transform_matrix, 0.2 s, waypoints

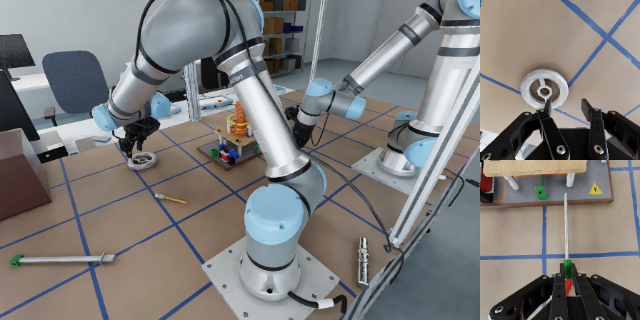R 291 -55 64, 24 -1 -97, 0 -100 1, 14. L 691 464 88, 22 15 -97, -55 83 0, 58. Camera -235 641 579, 66 -52 -54, -63 -78 -1
right matrix: 0.970 -0.004 0.244 0.291 -0.002 -1.000 -0.007 -0.055 0.244 0.007 -0.970 0.064; gripper: 0.014
left matrix: -0.804 -0.553 0.216 0.691 -0.534 0.833 0.146 0.464 -0.261 0.003 -0.965 0.088; gripper: 0.058

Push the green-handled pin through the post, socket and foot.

right matrix: 0.965 0.032 0.260 0.285 0.030 -0.999 0.011 -0.004 0.260 -0.003 -0.966 0.060; gripper: 0.000
left matrix: -0.804 -0.555 0.215 0.691 -0.536 0.832 0.145 0.464 -0.259 0.001 -0.966 0.088; gripper: 0.059
